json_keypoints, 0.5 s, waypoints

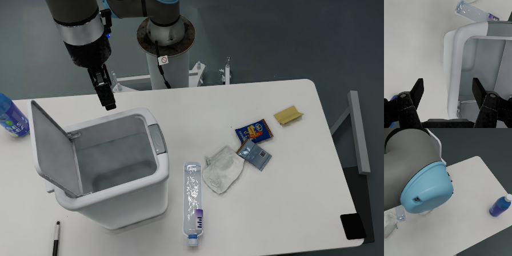R 551 130 384, 10 9 -99, 72 68 13, 72. Camera 849 441 979, -43 -16 -89, -37 93 1
{"arm": {"points": [538.8, 119.5, 502.9, 517.7, 98.5, 377.8, 584.6, 161.0, 390.2]}}

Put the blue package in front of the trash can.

{"arm": {"points": [525.6, 165.5, 534.0, 487.2, 128.6, 413.9, 563.7, 203.7, 414.2]}}
